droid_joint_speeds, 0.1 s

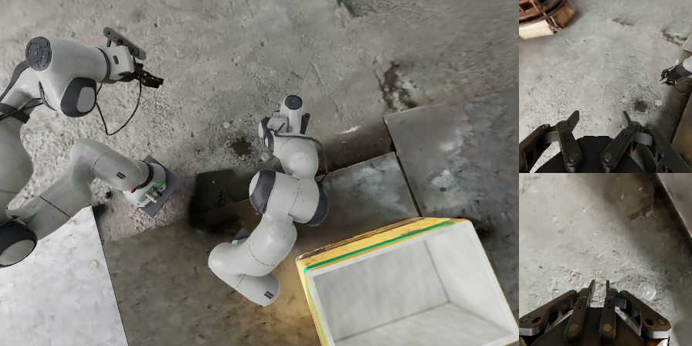R joints 3 43 17 -105 -21 146 104, 608 -86 119, 2 -1 -100, -94 -34 -2, 26. L joints 6 -65 5 -161 3 125 7, 349 368 532, 49 3 -87, 1 -100 -3, 88. Camera 199 -219 1274, 13 9 -99, 60 -80 0

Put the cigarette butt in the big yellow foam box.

[0.04, 0.15, 0.01, 0.19, 0.06, -0.07, -0.04, 0.65, 0.00, 0.00, 0.00, 0.00, 0.00, 0.00, 0.00, 0.00]
